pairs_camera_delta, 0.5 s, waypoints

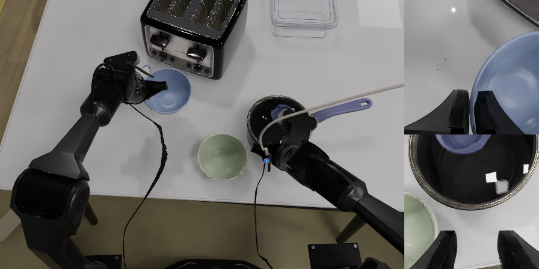R 184 49 806, 2 0 100, 96 27 -2, 34. L -155 -105 896, 9 -2 100, 98 -19 -10, 3. Camera 903, -1 -40 -91

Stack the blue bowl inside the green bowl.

R: rotation rx=+0.1 ry=+0.0 rz=+0.0 grip=+1 | L: position x=+92 y=+78 z=-50 rotation rx=-0.2 ry=+7.3 rz=+18.0 grip=-3
